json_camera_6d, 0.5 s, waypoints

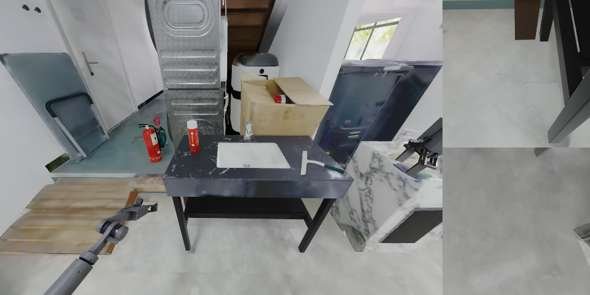R 727 79 600, -17 79 59, 47 -47 75, 81. L -414 330 863, 3 14 99, 100 1 -4, 81. Base. Camera 560, 0 -85 -53
{"right": {"position": [0.727, 0.079, 0.600], "rotation": [-0.867, -0.403, 0.292, 0.469, -0.466, 0.751], "gripper": 0.081}, "left": {"position": [-0.414, 0.330, 0.863], "rotation": [0.014, -0.990, 0.144, 0.999, 0.009, -0.036], "gripper": 0.081}, "base": [0.000, 0.000, 0.000]}

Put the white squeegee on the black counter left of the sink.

{"right": {"position": [0.726, 0.079, 0.600], "rotation": [-0.866, -0.404, 0.293, 0.471, -0.466, 0.749], "gripper": 0.081}, "left": {"position": [-0.414, 0.330, 0.863], "rotation": [0.015, -0.990, 0.143, 0.999, 0.009, -0.036], "gripper": 0.081}, "base": [0.022, 0.012, 0.000]}
